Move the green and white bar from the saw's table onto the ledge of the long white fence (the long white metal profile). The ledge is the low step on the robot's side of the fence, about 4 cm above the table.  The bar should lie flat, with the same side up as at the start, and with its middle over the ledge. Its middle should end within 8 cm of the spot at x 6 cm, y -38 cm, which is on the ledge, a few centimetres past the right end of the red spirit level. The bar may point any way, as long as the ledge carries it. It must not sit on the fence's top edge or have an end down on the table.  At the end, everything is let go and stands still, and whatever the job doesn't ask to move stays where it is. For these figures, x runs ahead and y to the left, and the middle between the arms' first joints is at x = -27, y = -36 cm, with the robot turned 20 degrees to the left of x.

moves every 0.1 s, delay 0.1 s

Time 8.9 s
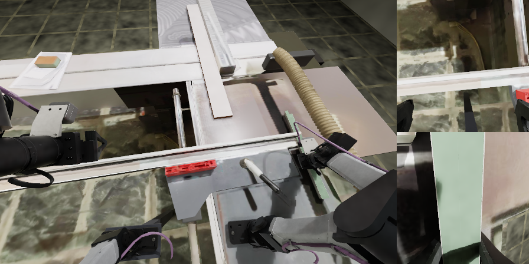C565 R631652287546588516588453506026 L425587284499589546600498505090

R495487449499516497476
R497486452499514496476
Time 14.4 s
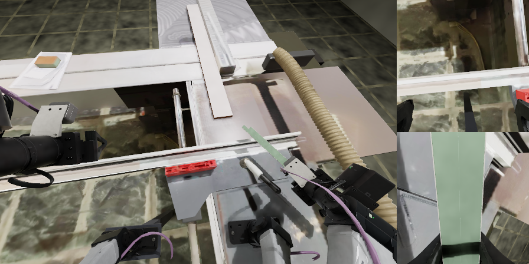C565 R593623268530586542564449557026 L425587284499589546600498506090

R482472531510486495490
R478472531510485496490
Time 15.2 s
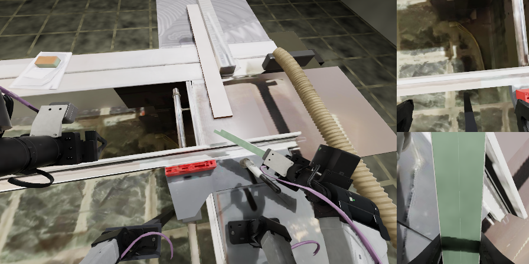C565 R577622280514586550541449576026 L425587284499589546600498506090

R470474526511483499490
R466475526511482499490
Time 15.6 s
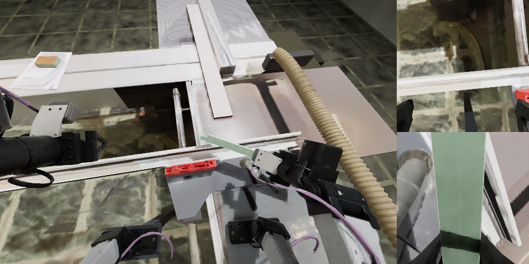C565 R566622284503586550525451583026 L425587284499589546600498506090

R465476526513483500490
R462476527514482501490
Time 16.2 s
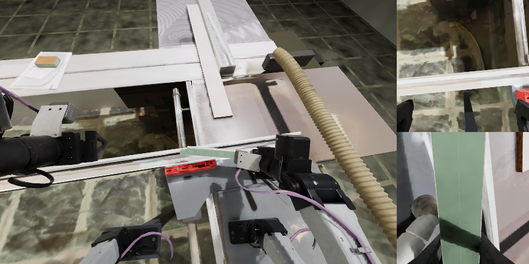C565 R550624288490587549502451587026 L425587284499589546600498506090

R462475524513484504490
R465474524514485504490
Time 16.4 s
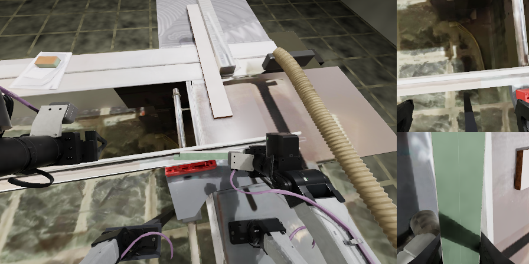C565 R546625289487587548496451587026 L425587284499589546600498506090

R469473523513487505490
R476478521510491505490
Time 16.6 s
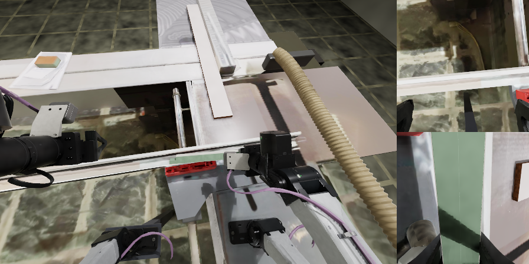C565 R542626290484587547490451587026 L425587284499589546600498506090

R484481519508495505490
R488483518506497504490
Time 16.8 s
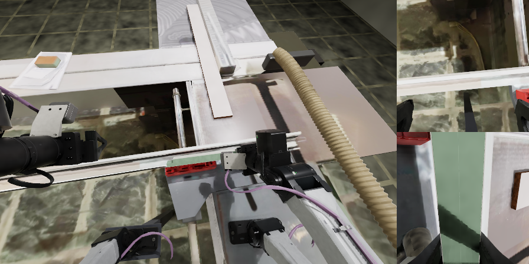C565 R540627291482587546487452587026 L425587284499589546600498506090

R489481516507497504490
R489480516507497505490
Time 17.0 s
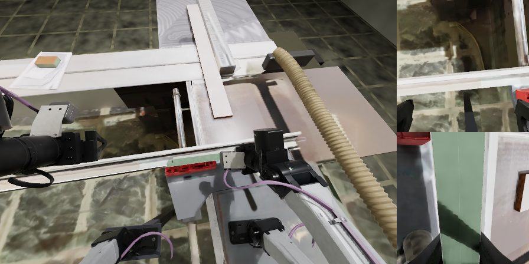C565 R540628291482588543487454588026 L425587284499589546600498506090

R489481515507497505490
R489483515506497504490
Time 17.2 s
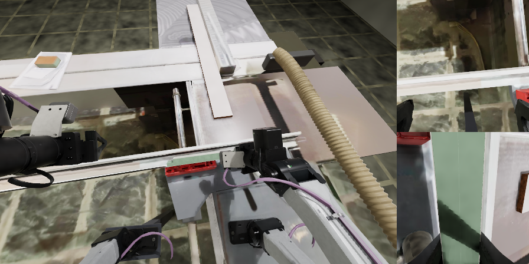C565 R539629292482589542486455588026 L425587284499589546600498506090

R490482514507498504490
R490482514507498504490
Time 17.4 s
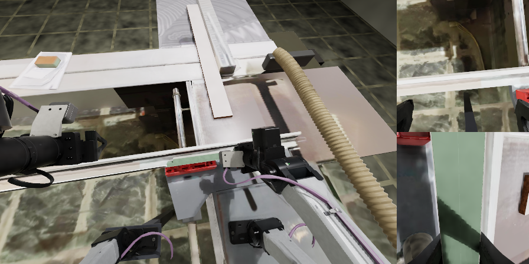C565 R539630292482590541486457589026 L425587284499589546600498506090

R490482514506498504490
R490481514507498504490
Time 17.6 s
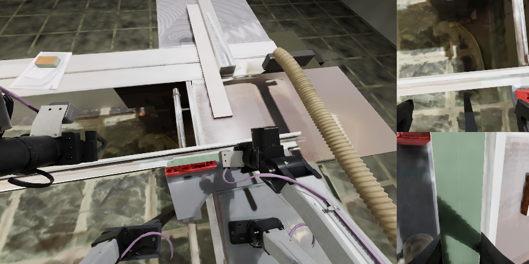C565 R539631292482590540486458590026 L425587284499589546600498506090

R490480514507498505490
R490478513508498505490
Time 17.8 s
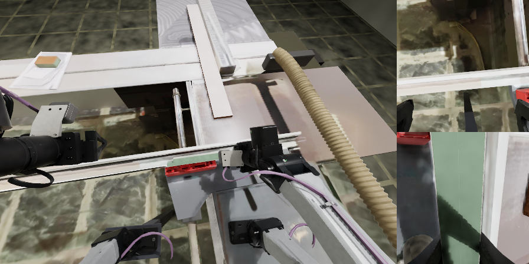C565 R539631292482591539486459590026 L425587284499589546600498506090

R490478513509498505490
R490478513508498505490
R490478513508498505490
R490478513508498505490
R490478512508498505490
R491478512508498505490
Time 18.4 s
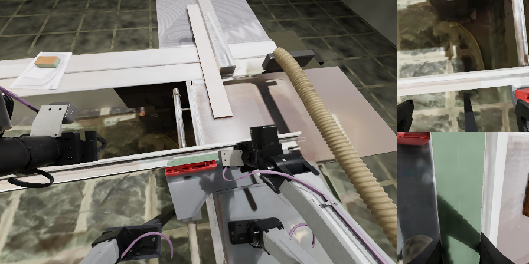C565 R539631292482590539486459590026 L425587284499589546600498506090

R492481511508498504490
R493484509507498503490
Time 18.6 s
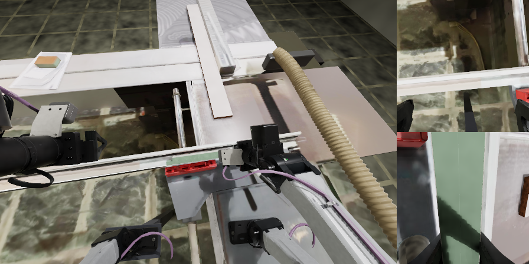C565 R539630293481590540486457589026 L425587284499589546600498506090

R493484508507499503490
R493484508507499503490
R493484508507499503490
R494484508507499503490
R494484508507499503490
R495485508507499503490
R495486508506499503490
R495486508506499503490
R495486507506499503490
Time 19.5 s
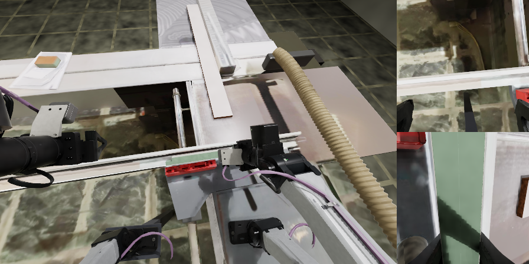C565 R538630293481589540486457589026 L425587284499589546600498506090

R495486507506499503490
R495486507506499503490
R495486507506499503490
R495486507506499503490
R496487507505499502490
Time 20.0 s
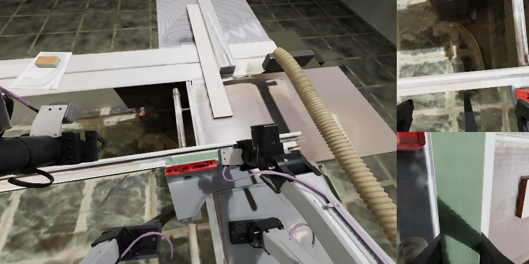C565 R538629294480589541486456589026 L425587284499589546600498506090

R497491506504500502490
R498496504
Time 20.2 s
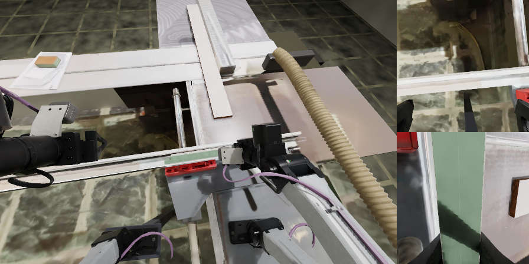C565 R537627295479587544486453587026 L425587284499589546600498506090

hold
hold
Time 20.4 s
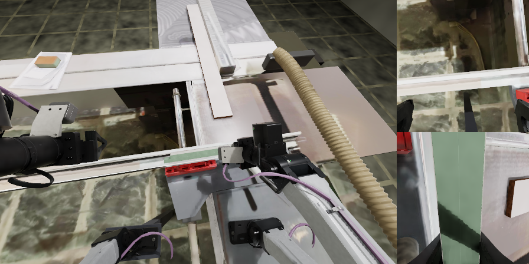C565 R537626295478587545486452587026 L425587284499589546600498506090

hold
R499510502496500499490
R499519503492500498490
R499519503492500498490
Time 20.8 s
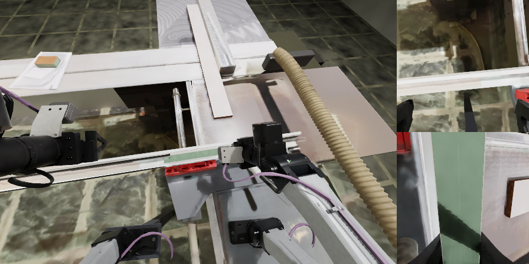C565 R537627296478587544486453587026 L425587284499589546600498506090

R500522502491501498490
R501519501492501498490
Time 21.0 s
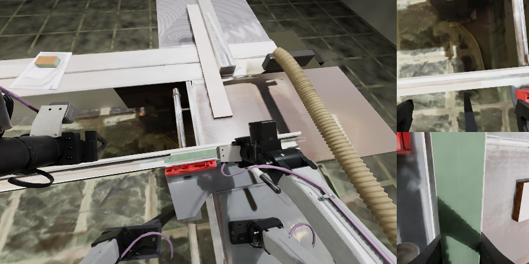C565 R537630296479590539485457589026 L425587284499589546600498506090

R501520502492501498490
R501517501492501498490
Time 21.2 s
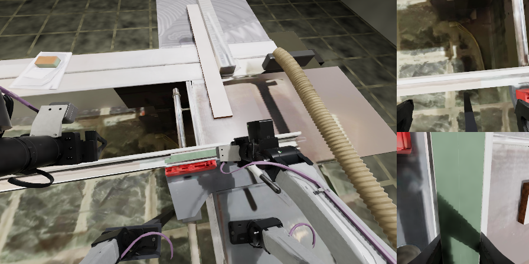C565 R536632296479591537485460590026 L425587284499589546600498506090

R501515500493501498490
R501513499494501498490
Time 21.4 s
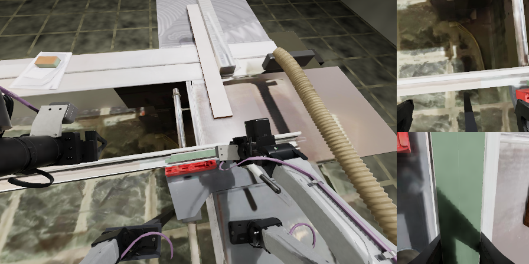C565 R536634297480592534485462591026 L425587284499589546600498506090

R501515498493501498490
R502515497493500498490
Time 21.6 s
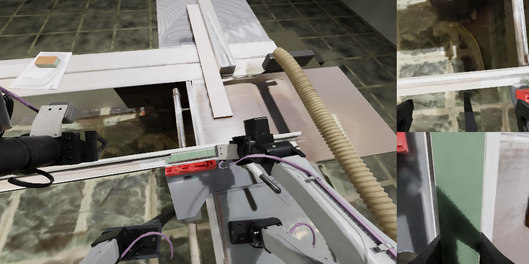C565 R536635297480592533485463592026 L425587284499589546600498506090

R502515497493500498490
R502514497493500498490
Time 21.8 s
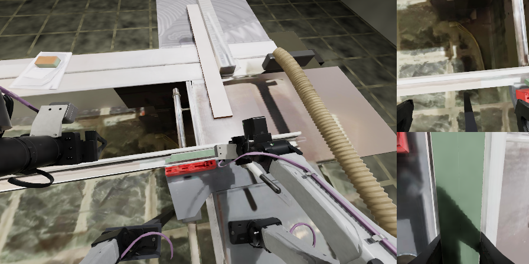C565 R536637298480593531485465593026 L425587284499589546600498506090

R502512497494500499490
R503510496495500499490
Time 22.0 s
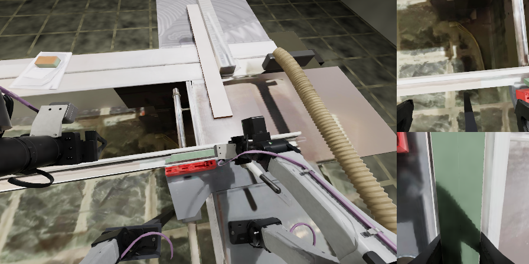C565 R536638298480593530485467593026 L425587284499589546600498506090

R503508495496500499490
R503508495496500499490
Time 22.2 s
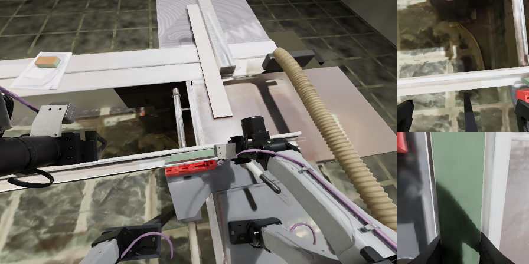C565 R536638298481594530485467593026 L425587284499589546600498506090

R502508495496500499490
R502507495496500499490
R503507495496500499490
R503507495496500499490
R503507495496500499490
R503507495496500499490
R502508495496500499490
R502507495496500499490
R502506495497500499490
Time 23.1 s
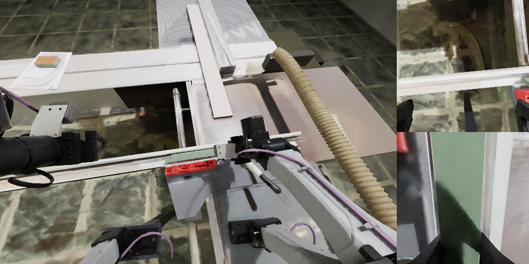C565 R536639298481594529485468593026 L425587284499589546600498506090

R502504495497500499490
R502504495
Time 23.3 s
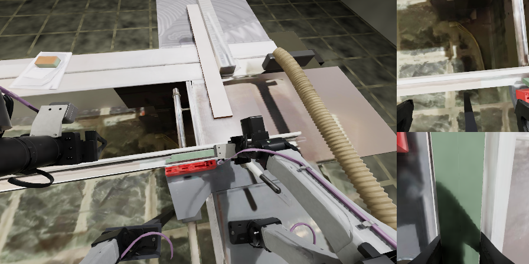C565 R536639298481594529485468594026 L425587284499589546600498506090

R502504495
R502504495
R502504495
R502504495
R502504496
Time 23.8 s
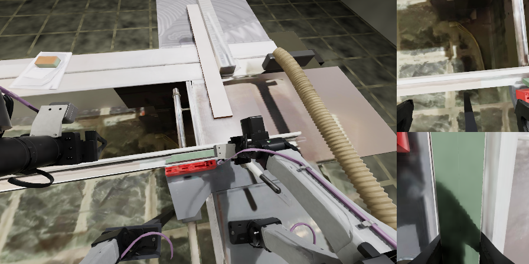C565 R536639298481594528485469594026 L425587284499589546600498506090

R501503497
R501503497
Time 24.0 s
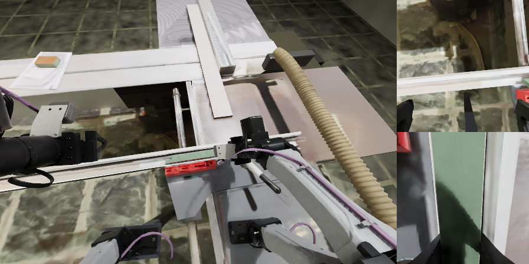C565 R536639297481594527485470594026 L425587284499589546600498506090

R501503497
R501502497
R502502497
R502502497
R502502497
R501502497
R501502497
R501502498
R501502498
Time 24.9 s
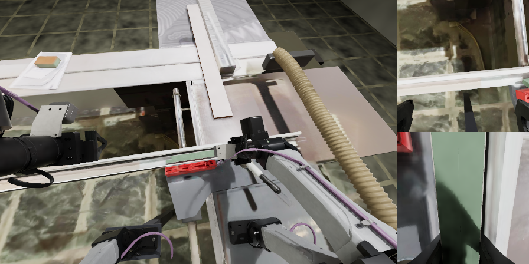C565 R536640297481594527485470594026 L425587284499589546600498506090

R501502498
R501502498
R501506498498500499490
R501509498496500499490
R501510498496500499490
R501509499496500499490
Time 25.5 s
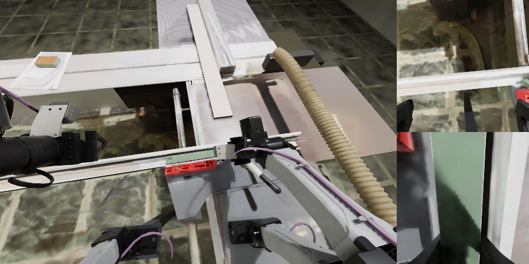C565 R536641297482595526484472595026 L425587284499589546600498506090

R500508497497500500514
R500507496497500500514
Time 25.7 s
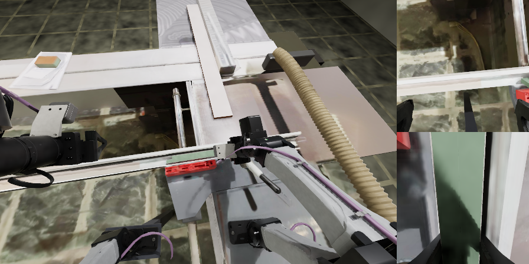C565 R536641298482595525484472595026 L425587284499589546600498506090

R500506495497500500512
R501506497
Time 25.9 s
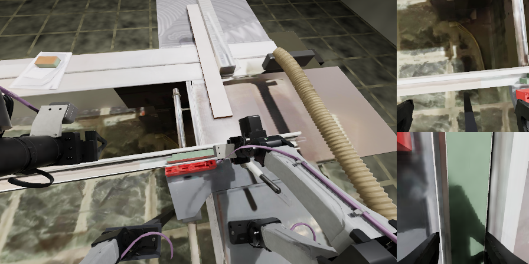C565 R536641297481595524484473595038 L425587284499589546600498506090

R502506497
R502506498
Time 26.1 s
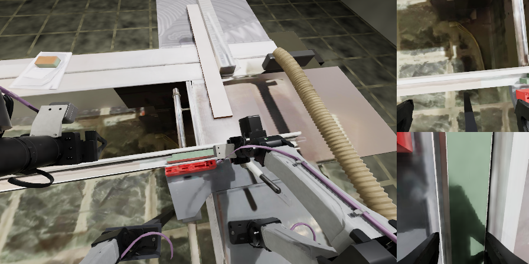C565 R536641297481595524484473595038 L425587284499589546600498506090

R503498495
R503490493
R504477489
R505466485
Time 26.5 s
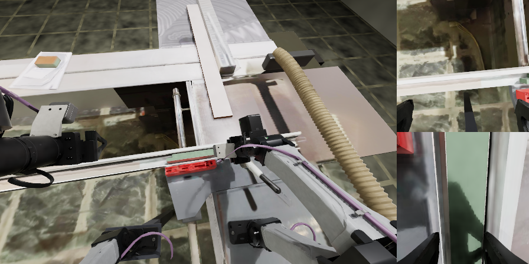C565 R536639297481595524484473595038 L425587284499589546600498506090

R509458482
R512457479497501498500
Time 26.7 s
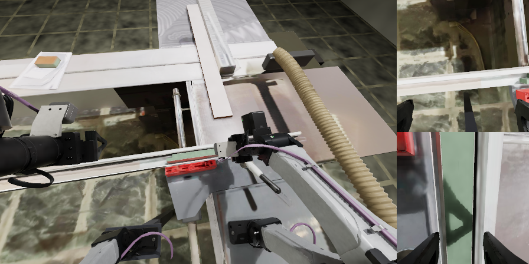C565 R536633298480594527484470594038 L425587284499589546600498506090

R514467475494501498500
R515476474492501497500
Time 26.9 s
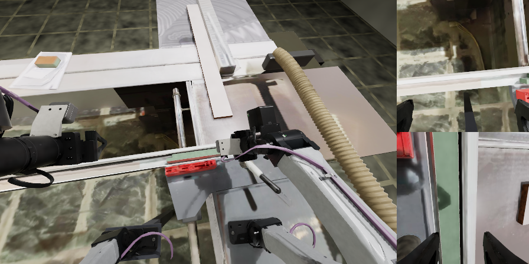C565 R536622297479593530485467593038 L425587284499589546600498506090

R513488475491500497500
R510494478492499496500
